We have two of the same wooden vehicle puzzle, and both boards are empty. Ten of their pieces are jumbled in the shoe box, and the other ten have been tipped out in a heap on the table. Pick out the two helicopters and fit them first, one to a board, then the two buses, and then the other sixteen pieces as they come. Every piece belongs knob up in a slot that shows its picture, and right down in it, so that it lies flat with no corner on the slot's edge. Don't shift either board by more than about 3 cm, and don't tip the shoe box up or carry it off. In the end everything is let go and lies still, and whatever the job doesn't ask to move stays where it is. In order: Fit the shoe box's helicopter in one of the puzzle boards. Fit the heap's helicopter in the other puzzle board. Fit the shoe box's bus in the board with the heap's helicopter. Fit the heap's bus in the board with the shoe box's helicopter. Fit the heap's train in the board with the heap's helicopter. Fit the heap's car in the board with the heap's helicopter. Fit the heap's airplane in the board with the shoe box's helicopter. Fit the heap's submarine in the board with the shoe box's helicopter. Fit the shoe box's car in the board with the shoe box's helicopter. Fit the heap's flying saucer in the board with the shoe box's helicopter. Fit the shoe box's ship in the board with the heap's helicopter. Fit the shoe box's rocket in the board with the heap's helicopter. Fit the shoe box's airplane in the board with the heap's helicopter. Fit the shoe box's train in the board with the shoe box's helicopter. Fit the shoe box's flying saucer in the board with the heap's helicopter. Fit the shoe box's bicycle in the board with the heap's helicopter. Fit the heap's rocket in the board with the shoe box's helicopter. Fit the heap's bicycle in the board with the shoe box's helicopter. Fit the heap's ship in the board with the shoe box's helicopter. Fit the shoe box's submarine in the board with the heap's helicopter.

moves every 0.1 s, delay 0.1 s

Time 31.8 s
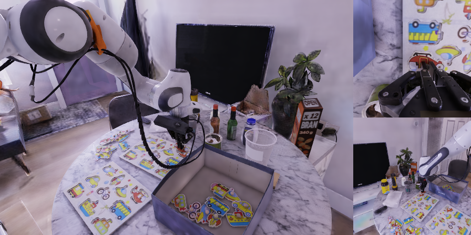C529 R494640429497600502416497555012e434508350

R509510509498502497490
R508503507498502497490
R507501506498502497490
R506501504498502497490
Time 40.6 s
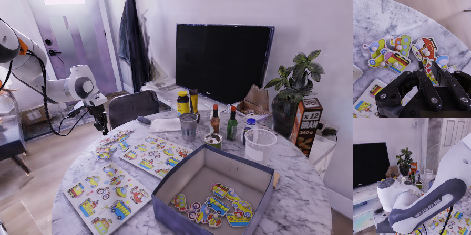C529 R398637464511599497491504600023e381513362

hold
R493510507501499502500
R487521513502499503500
R488525512502499503500
R493527513502499502500
R499523512503499501500
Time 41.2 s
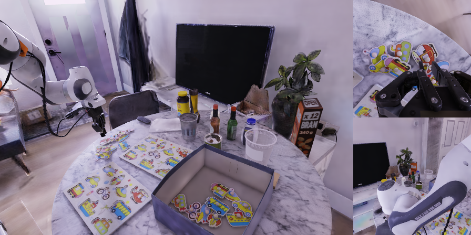C529 R394640463509600497491504600023e380514362

R502518512503500501500
R502516511
R502516510
R502516509
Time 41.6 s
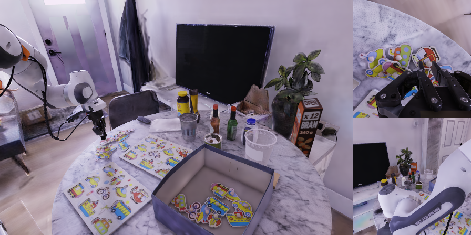C529 R394644463509600497491503600023e380517363

R502517508
R502515507
R502513507
R501510508
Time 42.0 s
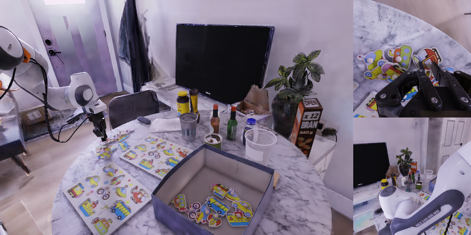C529 R394646463510600498491503600023e380518363

R501509508
R501509508
R501509508
R501508507
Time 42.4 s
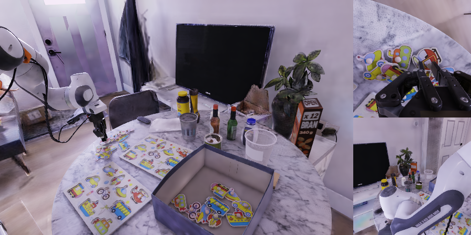C529 R394646463509600498491502600023e380518363

R501507506
R501506504
R501503503
R500499503500499500478
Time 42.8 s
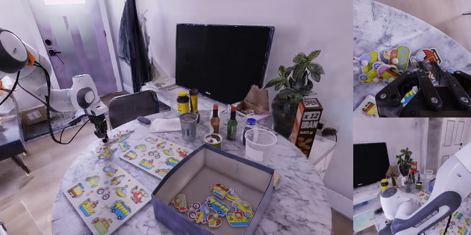C529 R395648464508600499492501600023e381520364

R499498502500499500478
R499498500499499500480
R500498499499499500488
R499481498499499500488
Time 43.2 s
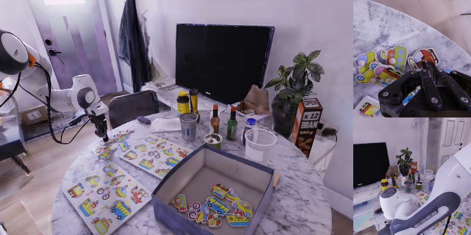C529 R395649466508600500491501600012e381520364

R498463498499499500488
R501445482499498500490
R505430465498496500490
R519440431496489500490
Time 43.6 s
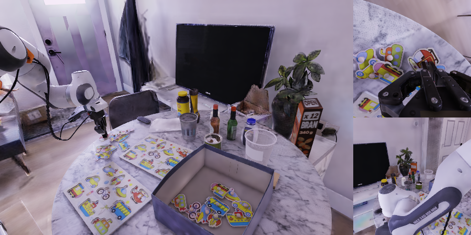C529 R394642467507600502489499599012e382516363

R530455402495482499490
R541476389495472499490
R546490386496464500490
R547497389496460501490
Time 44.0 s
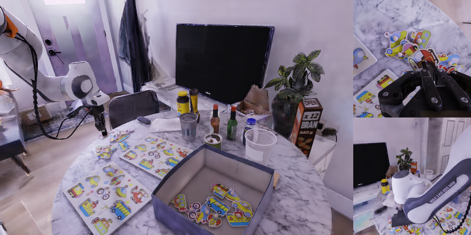C529 R403632450507600500471502596012e385497355

R545499395497458502490
R543498400498457503490
R541497405499456503490
R540497408499455503490
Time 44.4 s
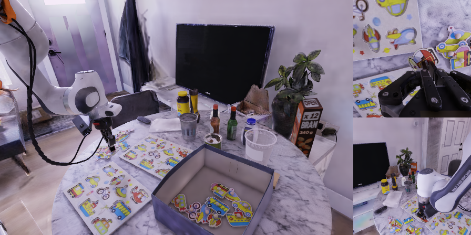C529 R419635423505600499435505575012e396486347

R540497410499455503490
R540499412500455502490
R541501415500456502490
R542504421501456502490
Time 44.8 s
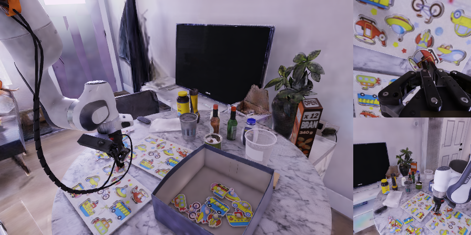C529 R435638399503600498408503540012e409480339

R542506427501457502490
R538509440501462502490
R534511452501467501490
R520508470501475501490
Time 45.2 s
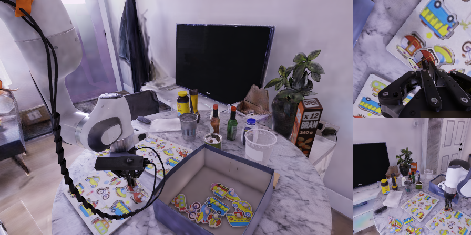C529 R450642379500600499400500500012e422479332

R507506483502481501490
R497503493502488500490
R493500497501493500490
R493499497501496499490
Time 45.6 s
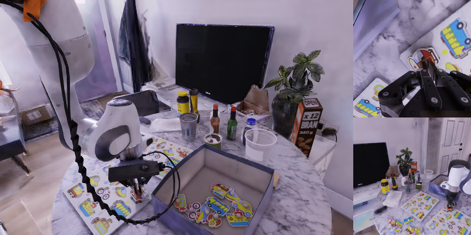C529 R455644374499600499401499483012e428480330

R494498496501497499490
R496499495
R496499495
R497498495
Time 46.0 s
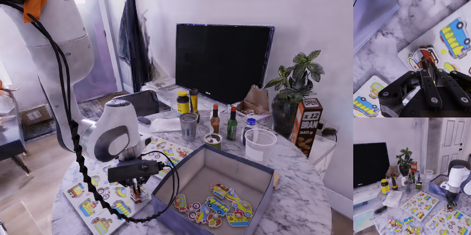C529 R454644375500600500402500480012e428480330

R499498496
R501497497
R502497498
R502497499
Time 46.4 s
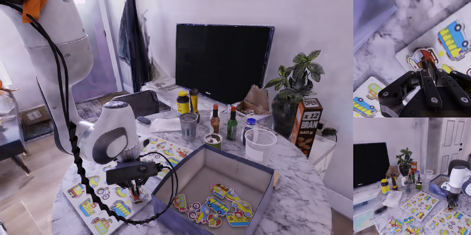C529 R453645373500600500402500479012e428480330

R501497500
R500498500
hold
hold
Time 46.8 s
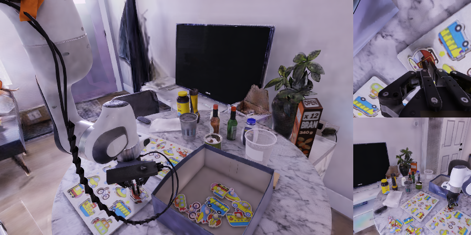C529 R454644373500600501402500479012e428480329

hold
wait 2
R500503502499502501490
R501506503499503501490
R501508503499503501490
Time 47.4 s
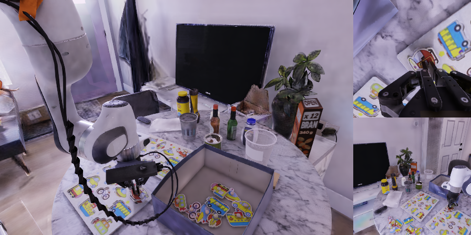C529 R454644373500600501402500480012e428480329

R501511503
R501512503
R501513503
R502513504
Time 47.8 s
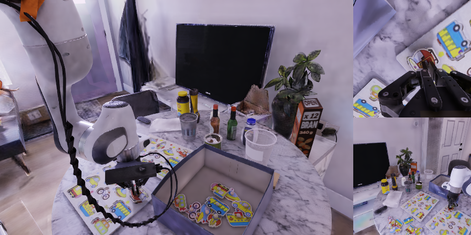C529 R453644373500600500402500482012e428480329

R503512505
R503511506
R503511506
R503511506
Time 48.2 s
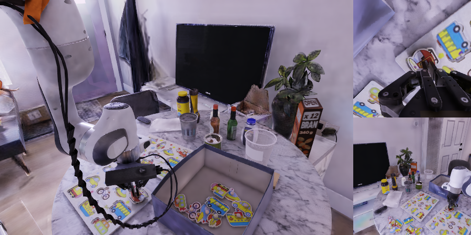C529 R453645372500600499402499482012e429481330

R503511506
R503511507
R503511507
R503510507
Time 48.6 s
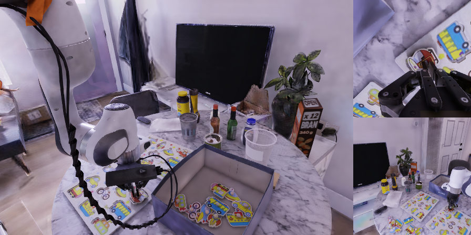C529 R453646372499600499402499482012e429481331

R503509506
R503508506
R503508506
R502508506
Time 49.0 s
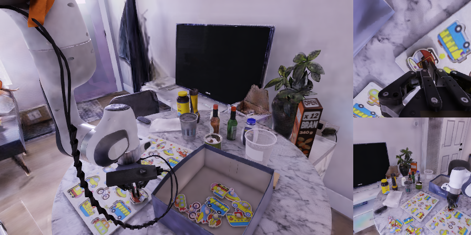C529 R453647373499600499402499482012e429482331

R501506504
R501504503
R500504501
R500503500
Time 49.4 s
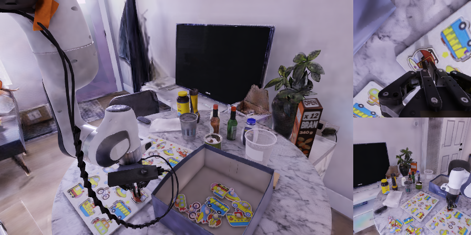C529 R454648374500600500402500482012e430483332

hold
hold
R500501500500501500518
R500501499500501500518
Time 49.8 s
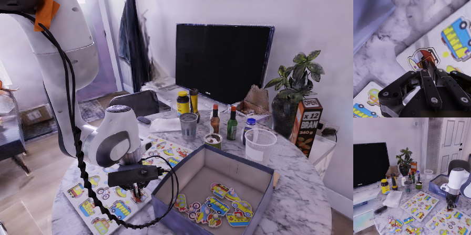C529 R454648374500600500401500483012e430483333

R500485500500500500518
R501470500500500500510
R507439508500501500494
R512410515499502500493
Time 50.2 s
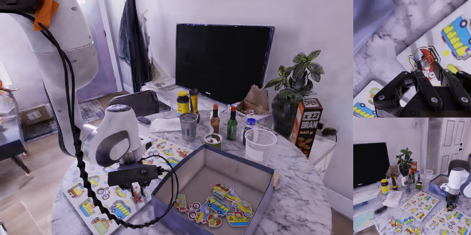C529 R454647375500600500401500484029e429482331

R522393520498505501495
R532388520497508502500
R546414509497511502500
R558443499496512503500
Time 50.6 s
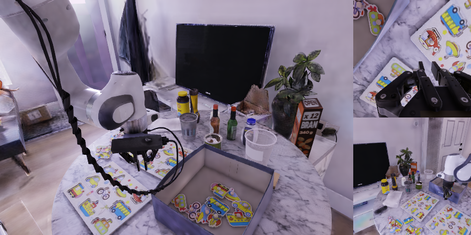C529 R460626383500600500400500490023e422472321

R570478484495514504500
R579503475494515504500
R584519470494515505500
R585527470495515505500
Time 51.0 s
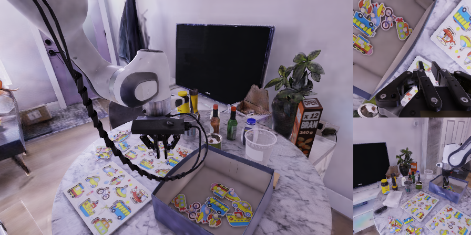C529 R483613381499600497400499508023e424471317

R583533471495514505500
R582535472495514505500
R574536471495514505500
R566536470495514504500
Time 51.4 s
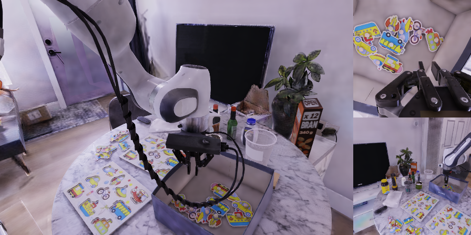C529 R508624372496600493403498526023e439482322

R549531473496512504500
R535524476497511504500
R520511485497509503500
R510500492498507503500
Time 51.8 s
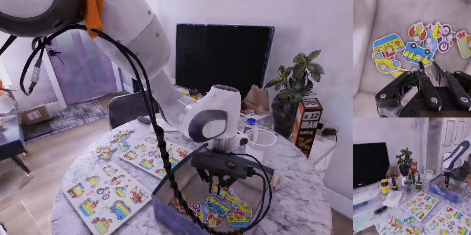C529 R523637363493599490407497537023e449493325

R503491498499505503500
R500487499499503503500
R499486498499502503500
R498487498499502502500
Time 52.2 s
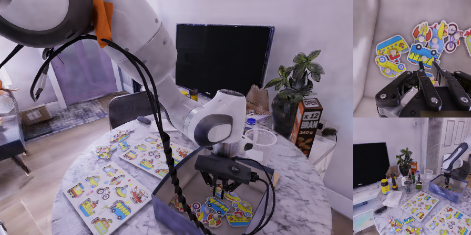C529 R525639362492599490409497541023e451496325

R499489498
R498491497
R498493497
R498495497
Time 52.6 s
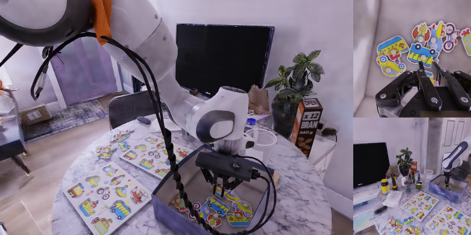C529 R525637362491599489410496543023e451496325

R497498498
R497500499
R496501500
R497501500
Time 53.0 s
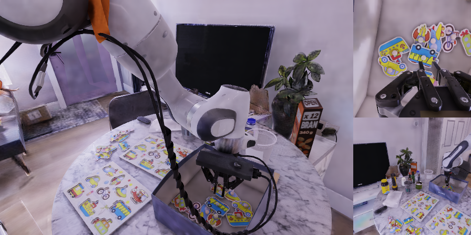C529 R525635362491599489410496543023e451495324

hold
hold
hold
hold
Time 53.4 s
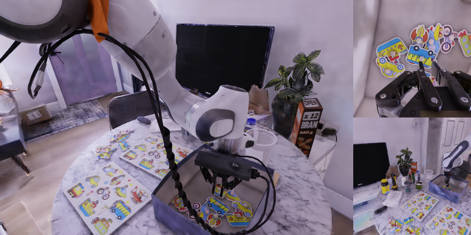C529 R524636362490599489410496543023e451495324

hold
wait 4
R504513499
R506525499499500500500
R506529498
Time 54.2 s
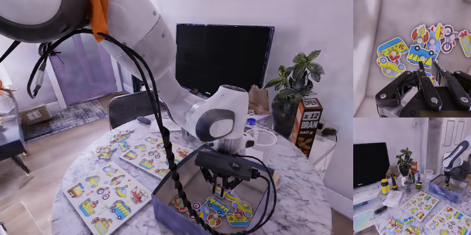C529 R524636361491599489410496542023e451495324

R505529499
R505523501
R506517502
R506514502
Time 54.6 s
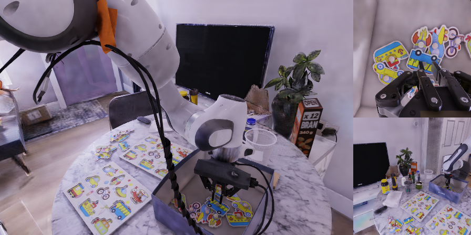C529 R523642360490599488410496542023e453498325

R505514502
R504515501
R503515501
R503513500
